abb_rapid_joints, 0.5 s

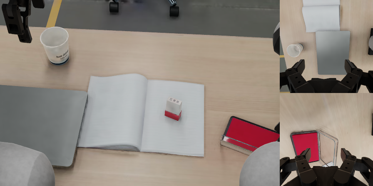R joints -31 -15 19 -168 33 135 25, 264 -265 99, -16 34 -93, -91 31 27, 64. L joints -1 -40 0 -153 0 113 46, 338 243 319, 2 0 -100, -100 2 -2, 85. Camera -228 -21 892, 59 6 -81, 10 -99 0
T_ROB_R: MoveAbsJ [-31.1,-15.2,19.4,-168.4,32.7,135.0,25.5], vmax, fine, tool0;
T_ROB_R: g_MoveTo 64.5;
T_ROB_L: MoveAbsJ [-1.1,-40.3,0.0,-152.6,-0.4,113.5,45.6], vmax, fine, tool0;
T_ROB_L: g_MoveTo 85.0;

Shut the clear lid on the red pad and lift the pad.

T_ROB_R: MoveAbsJ [-27.6,-5.5,20.6,-169.3,38.4,146.1,22.7], vmax, fine, tool0;
T_ROB_R: g_MoveTo 85.0;
